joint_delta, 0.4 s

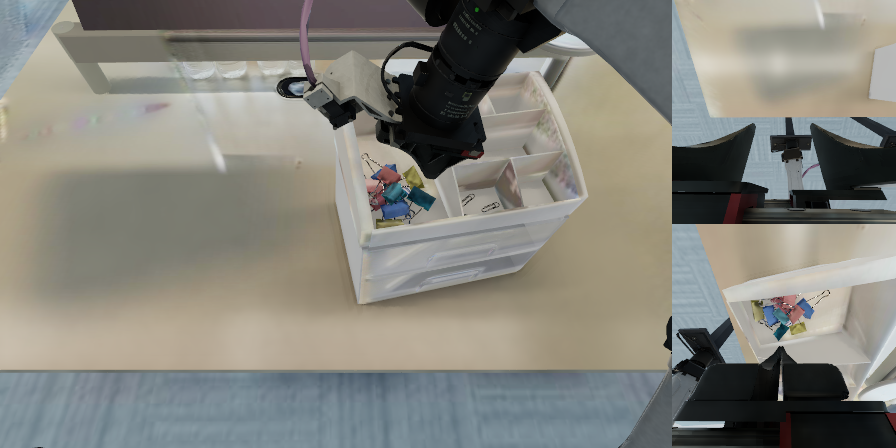R joints 31 114 125 -91 -11 -58, 326 -114 219, 4 24 -97, 100 -1 4, 0. L joints 11 85 111 -88 6 10, 269 352 312, 47 -1 -88, -1 -100 1, 87. Camera 53 -4 550, 52 -1 -85, -1 -100 0

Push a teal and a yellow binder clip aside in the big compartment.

R514543514473554355500
